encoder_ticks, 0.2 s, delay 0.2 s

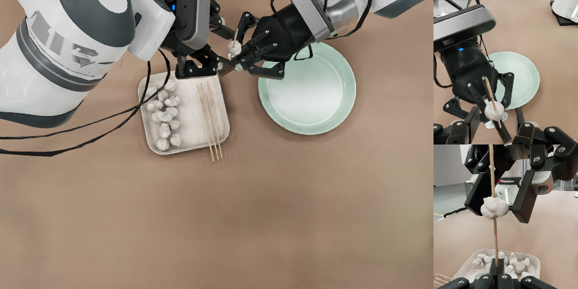R joints 35 32 -3 -128 90 102 -160, 275 -54 96, -47 86 -21, 88 48 -1, 2. L joints -52 15 -13 -127 -95 163 120, 279 -52 172, -3 -71 -70, -100 5 -1, 45. Camera 1 -1 858, 19 -5 -98, 0 -100 5
2449,2410,2015,586,3076,3203,233,2,1461,2213,1904,604,966,3901,3408,45

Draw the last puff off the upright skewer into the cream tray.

2449,2410,2015,586,3077,3203,233,0,1459,2213,1904,604,975,3900,3396,44
